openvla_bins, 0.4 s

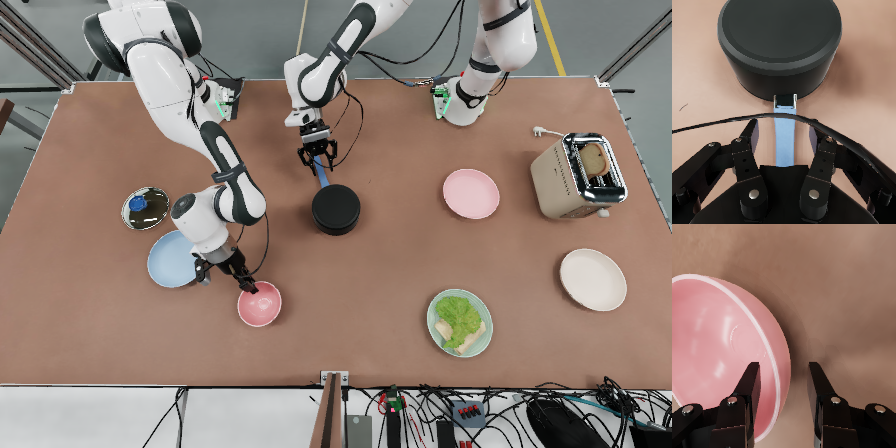R -266 197 882, 26 69 67, -45 -53 72, 36. L -47 -189 982, 19 83 53, -96 28 -8, 57. Camera 940, -1 -33 -94

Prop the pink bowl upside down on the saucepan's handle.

129 132 132 128 128 128 103 159 129 117 136 141 121 153
